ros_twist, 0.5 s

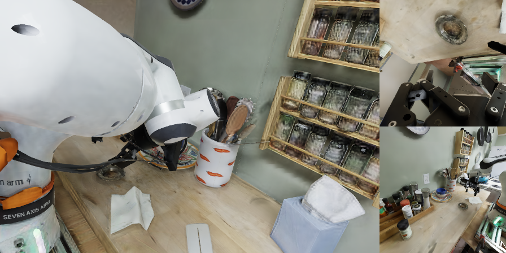R 239 45 131, -28 71 -65, -70 -61 -36, 88. Camera -84 -513 495, 69 62 -37, 71 -68 17

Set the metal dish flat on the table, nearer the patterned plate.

finished: true
